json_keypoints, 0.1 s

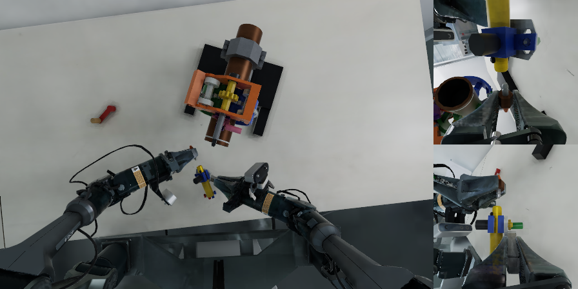R 208 -15 87, 34 82 -45, 29 -55 -78, 12. L 288 59 101, 34 -86 -38, 2 41 -91, 21. Camera 296 -17 696, 2 1 -100, -5 -100 -1
{"right": {"points": [167.1, -114.2, 141.5, 203.1, -6.5, 99.4, 212.3, -24.0, 74.6]}, "left": {"points": [247.6, 162.1, 146.6, 288.6, 67.4, 82.0, 287.9, 50.5, 119.2]}}

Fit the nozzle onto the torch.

{"right": {"points": [167.0, -114.1, 141.6, 204.6, -9.7, 94.9, 210.4, -20.7, 79.2]}, "left": {"points": [247.7, 161.8, 148.9, 289.0, 62.5, 94.9, 288.5, 54.4, 113.1]}}
